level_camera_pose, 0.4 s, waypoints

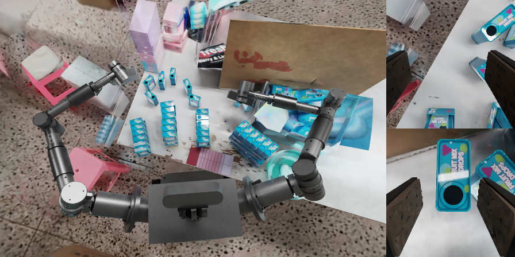R 283 1213 575, 18 87 46, 92 1 -38, 44. L -370 1108 621, -8 96 26, 96 1 27, 61. Camera 1340, 0 96 30, 100 0 0
R571803394518587546592501462044 L407777405492596526596501527061

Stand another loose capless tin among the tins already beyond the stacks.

R571813393518587545592500462043 L407777405492596526596501527060
